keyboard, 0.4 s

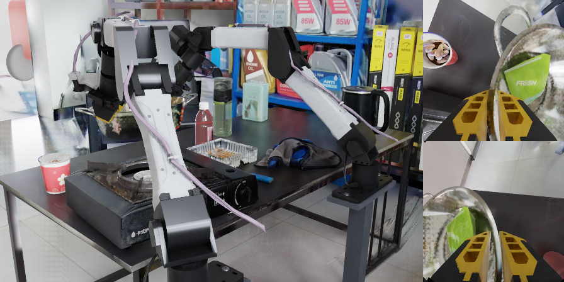R -160 276 1332, -65 76 2, 44 36 82, 13. L -256 271 1109, -22 89 39, 39 -29 88, 10. Camera 436, 0 29 96, 100 0 0

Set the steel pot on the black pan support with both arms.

R> d11 r36 s54 i1 j1 x13 L> d9 r31 s54 i1 j1 x10
